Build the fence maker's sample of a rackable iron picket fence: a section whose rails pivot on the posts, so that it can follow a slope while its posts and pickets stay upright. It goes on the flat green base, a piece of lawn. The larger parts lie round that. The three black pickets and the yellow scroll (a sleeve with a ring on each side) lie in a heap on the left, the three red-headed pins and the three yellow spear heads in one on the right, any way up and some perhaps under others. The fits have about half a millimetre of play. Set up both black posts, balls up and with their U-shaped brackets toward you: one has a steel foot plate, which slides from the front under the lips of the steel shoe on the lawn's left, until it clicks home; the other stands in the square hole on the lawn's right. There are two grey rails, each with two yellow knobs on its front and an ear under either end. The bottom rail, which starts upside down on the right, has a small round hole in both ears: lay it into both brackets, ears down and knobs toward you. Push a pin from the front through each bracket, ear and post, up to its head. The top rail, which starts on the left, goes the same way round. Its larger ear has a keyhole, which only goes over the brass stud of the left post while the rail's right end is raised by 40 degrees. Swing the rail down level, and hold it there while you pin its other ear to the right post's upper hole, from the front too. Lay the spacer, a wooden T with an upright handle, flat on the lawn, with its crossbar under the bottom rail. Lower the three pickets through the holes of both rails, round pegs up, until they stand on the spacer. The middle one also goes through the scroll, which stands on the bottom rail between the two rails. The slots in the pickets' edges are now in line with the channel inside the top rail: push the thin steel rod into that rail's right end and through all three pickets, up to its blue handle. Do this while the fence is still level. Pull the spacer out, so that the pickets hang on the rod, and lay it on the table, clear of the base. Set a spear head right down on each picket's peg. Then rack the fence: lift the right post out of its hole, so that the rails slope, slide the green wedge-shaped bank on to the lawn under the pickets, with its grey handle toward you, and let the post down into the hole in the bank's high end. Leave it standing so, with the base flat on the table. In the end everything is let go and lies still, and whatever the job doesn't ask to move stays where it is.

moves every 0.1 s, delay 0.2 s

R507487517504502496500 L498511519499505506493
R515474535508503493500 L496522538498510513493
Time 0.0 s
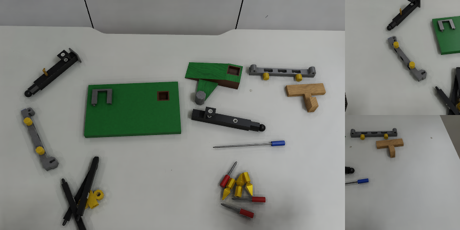C562 R581609278515555582599495485100 L425610278500556583600503498100

R515464551512502490493 L494530552496510520489
R514460558514500488494 L493531557495508523492
R503462561514495486493 L493530558493506522489
R495465562514492487500 L494529558492506521492
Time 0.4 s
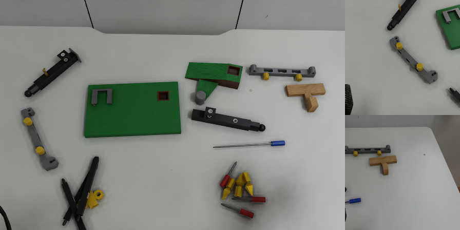C562 R584603288520548585598490483096 L423618289499561579598517489088

R482470562513487487495 L494529558493506516490
R474475561512484489500 L496530558494508511493
R463483557511480491495 L497530558496509503489
R455489553510477493500 L498528560497510497492
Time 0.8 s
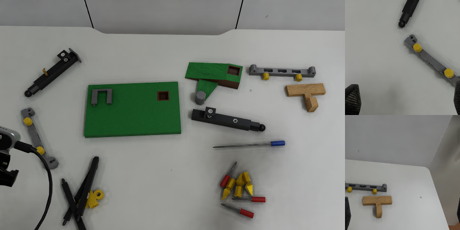C562 R582594308517535592597479490089 L420629307488568572590538480075

R447497546508474495495 L498527561499512491489
R442503540505472497500 L498527561500513487492
R438510531503471499495 L500528559501515482490
R436515524501470501500 L501529558501517478493
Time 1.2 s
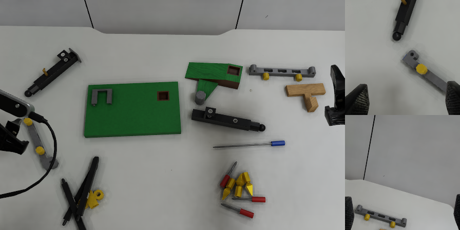C562 R566594326493526596595471515082 L418642328499573568588533466059

R434519514498468504495 L500529558502519475489
R433523507496468505500 L501529557502522475492
R435527497493468508500 L505529553503522478492
R436527490493467509500 L508529549503522480495
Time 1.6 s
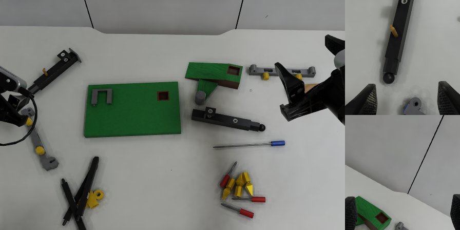C562 R549601332465529589587474542077 L416651346527570567586514451047

R439527480490467511495 L512523535503515487500
R441528473488467512495 L514517522501508493500
R454521474489473510500 L510508510500503497500
R466514478491479508500 L508502506
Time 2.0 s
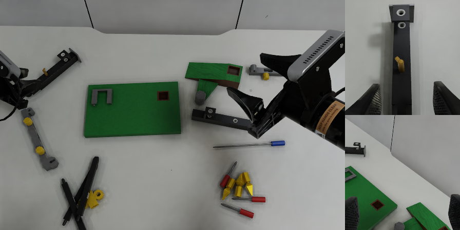C562 R529612328434532568568489572073 L418661360552560560575500434041

R481505487495488505500 L505499504
R490501494498494503500 L503499503
R495499498500497502500 L503499503
R497499500 L503499503
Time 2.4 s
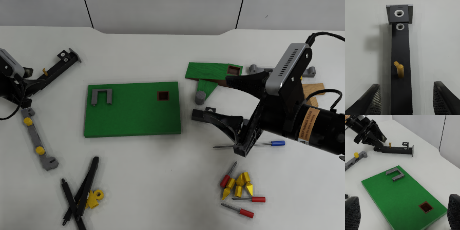C562 R519617322419532549552502585072 L419663362554560559574500433041

R498498500 L503499502
R498498500 L502500501
R499498501
hold
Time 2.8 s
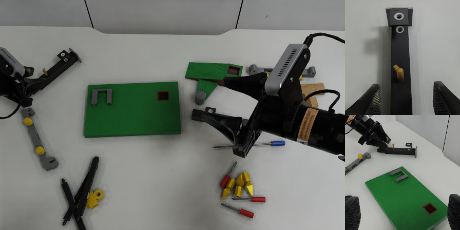C562 R519617322418531548551503586072 L420662362555559559574499433041

hold
hold
hold
hold
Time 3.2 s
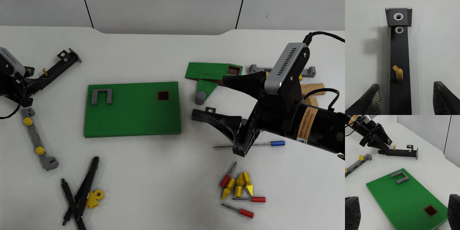C562 R519617322418531548551503586072 L420662362555559559574499433041

L505505509501499500500
L509509516
L510510516
L507510514
L504510512
L503509511
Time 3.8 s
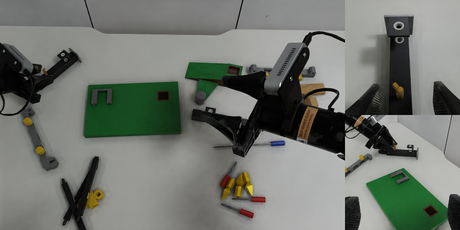C562 R519617322417531547551503586072 L423665366556558560574498433041

L502508509
L502507508
L502507507
L502507506
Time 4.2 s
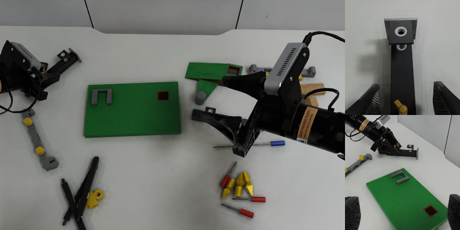C562 R519617322417531547551503586072 L425667370556558560574498433041

L502507506
L501506505
L499504504
L497503502
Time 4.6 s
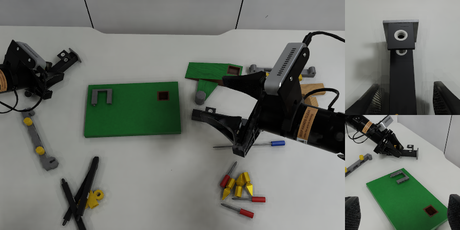C562 R519617322417531547551503586072 L427669371556558560574498433041

L497502502
L497502501
L497501501
L497501501
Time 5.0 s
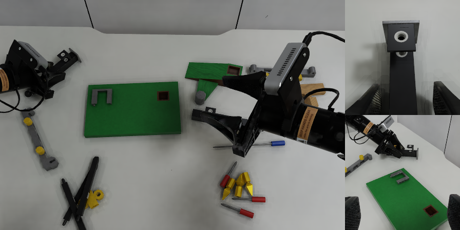C562 R519617322417531547551503586072 L427669372555558560574498433041

hold
hold
hold
hold
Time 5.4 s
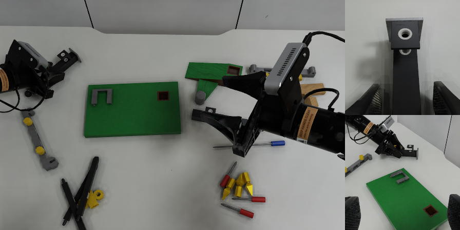C562 R519617322417531547551503586072 L427670372554559560575499434041

L500500500500499500468
L500500500500499500468
L500500500500499500482
L501500499500500500490
L501500499500500500490
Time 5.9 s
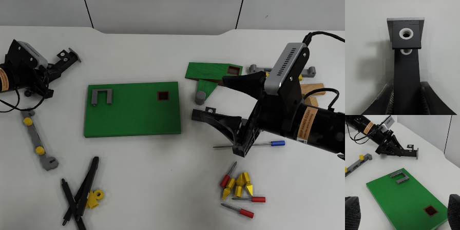C562 R519617322417531547551503586072 L426670372554559560575499434020

L501500499500500500490
hold
hold
hold
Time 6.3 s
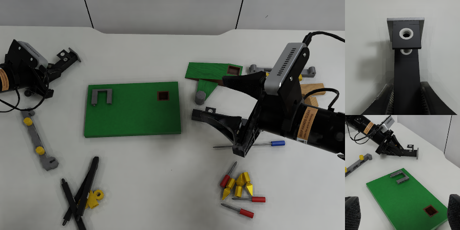C562 R519617322417531547551503586072 L426670373553559561575499434020

hold
hold
hold
L500491499
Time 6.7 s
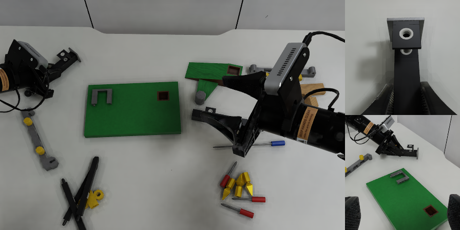C562 R519617322417531547551503586072 L426670373553559561575500434020

L500483499
L503473497502502505490
L505467495504505510490
L509471491507508516490
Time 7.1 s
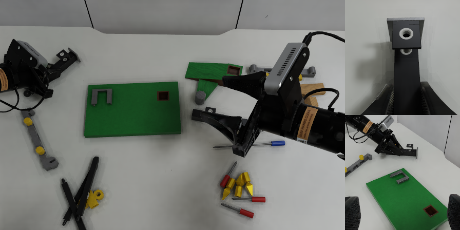C562 R519617322417531547551503586072 L426668372553560560576500435020

L512479488508511520490
L514484484510514526490
L515486483511517529490
L515485483511518530490
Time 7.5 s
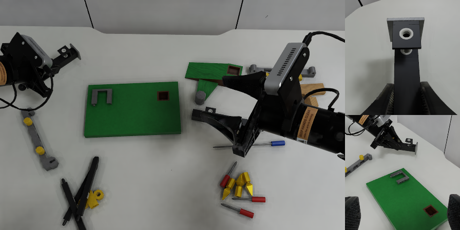C562 R519617322417531547551503586072 L430659367546566560566519428020

L515484485511518530490
L514485485511519529490
L515487485511520529490
L514488485510521529490
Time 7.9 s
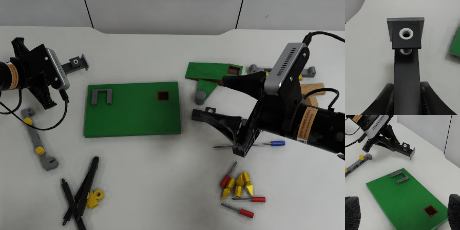C562 R519617322417531547551503586072 L435656361537572559542543420020

L514489485510521529490
L514489485510521528490
L513490485509522529490
L513491485509521528490
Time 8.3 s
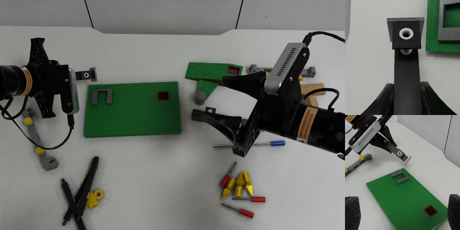C562 R519617322417531547551503586072 L441653355527576558505560420020

L512492485508521528490
L511493485508522528490
L511493485507522528490
L511494486507523528490
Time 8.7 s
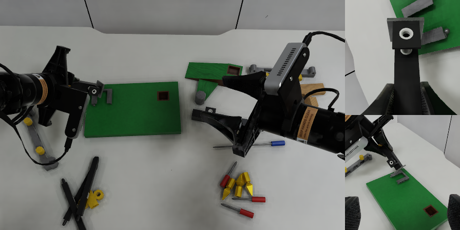C562 R519617322417531547551503586072 L446651348518579559462561430020

L510494486507523529490
L510495487506523529490
L510496487506523528490
L510497487505523527490
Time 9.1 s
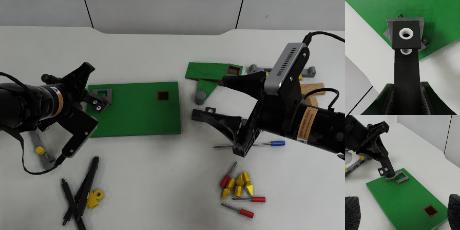C562 R519617322417531547551503586072 L451651342511580560432550446020

L511497487505523527490
L511496488506524528490
L511496489506524528490
L507502497505518523490
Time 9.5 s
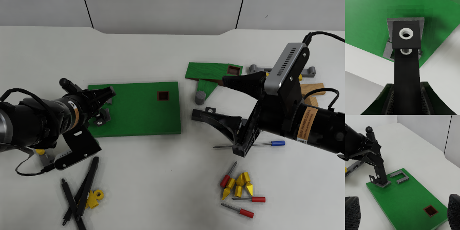C562 R519617322417531547551503586072 L455651336504579561408527471020

L504507505504514518490
L499508516503508511490
L498505525503504506490
L498501522503502503490
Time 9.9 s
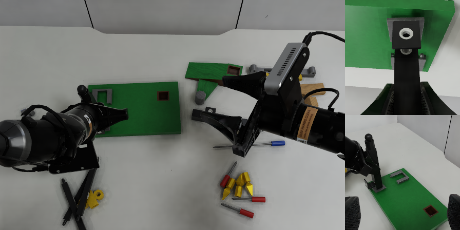C562 R519617322417531547551503586072 L458653334499578562401506491020

L498501515
L499501508
L499501507
L499501507
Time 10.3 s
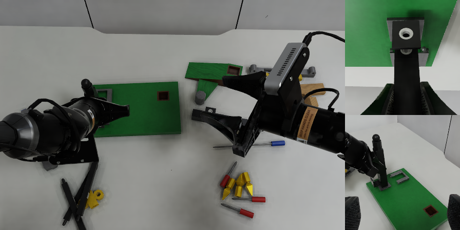C562 R519617322417531547551503586072 L458653338499577564400503494020

L499501507
L499501505
L500501502
hold
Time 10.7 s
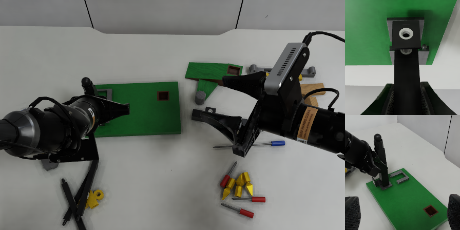C562 R519617322417531547551502586072 L458653339499576565400503495020

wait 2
L499501502499499501490
L498502503498499502490
L498501505
L498501505
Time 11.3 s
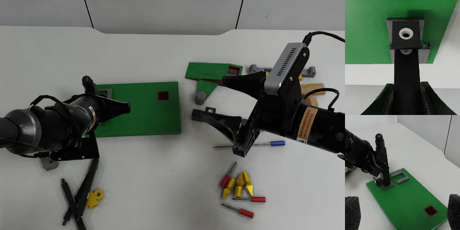C562 R519617322417531547551502586072 L458653340498576565400503495020

L498501503
L498501501
L498501499
L498501499
